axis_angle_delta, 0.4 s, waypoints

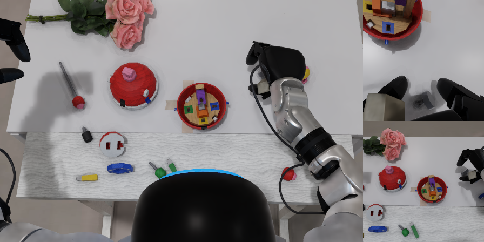R 393 -104 66, 24 44 -87, 94 11 31, 40, tips -11 52 128, -15 101 125, -48 36 55. L 301 274 308, -4 -61 -79, 89 -38 24, 13, tips 16 75 122, 16 94 127, 51 47 52. Camera -1 2 845, 35 5 -93, -1 -100 -6

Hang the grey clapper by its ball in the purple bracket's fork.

right position: 1.5 -3.1 -2.2; rotation: 0.40 0.15 -0.91 26.4; gripper: 4.7; thumb: 0.0 0.1 0.0; index: 0.0 0.0 0.0
left position: 0.0 0.0 0.0; rotation: 0.12 0.88 0.45 0.1; gripper: 1.5; thumb: 0.0 0.0 0.0; index: 0.0 -0.1 0.0
